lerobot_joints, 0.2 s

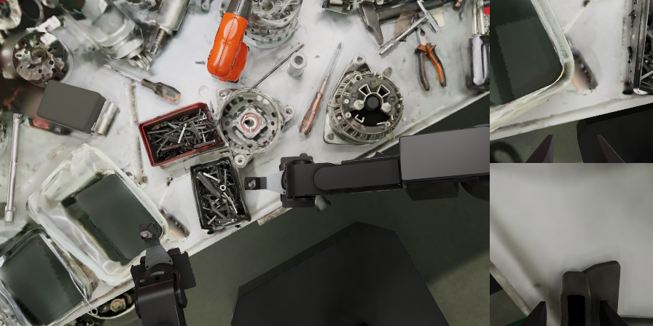R joints -65 16 105 -74 -72 -3 64, 435 -36 21, 0 0 -100, 90 -45 0, 33. L joints 60 -54 -81 111 75 41 -59, 434 254 160, 33 -9 -94, -25 -97 0, 25. Camera 455 74 1212, 6 -3 -100, -48 -88 0
{"right_j1.pos": -65.1, "right_j2.pos": 15.7, "right_j3.pos": 104.9, "right_j4.pos": -73.8, "right_j5.pos": -72.2, "right_j6.pos": -2.6, "right_j7.pos": 63.9, "right_grip.pos": 33, "left_j1.pos": 59.6, "left_j2.pos": -54.2, "left_j3.pos": -81.0, "left_j4.pos": 110.8, "left_j5.pos": 75.4, "left_j6.pos": 41.5, "left_j7.pos": -58.6, "left_grip.pos": 25}

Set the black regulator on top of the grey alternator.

{"right_j1.pos": -65.1, "right_j2.pos": 15.7, "right_j3.pos": 104.9, "right_j4.pos": -73.8, "right_j5.pos": -72.2, "right_j6.pos": -2.6, "right_j7.pos": 63.9, "right_grip.pos": 3, "left_j1.pos": 59.6, "left_j2.pos": -54.2, "left_j3.pos": -81.0, "left_j4.pos": 110.8, "left_j5.pos": 75.4, "left_j6.pos": 41.5, "left_j7.pos": -58.6, "left_grip.pos": 26}
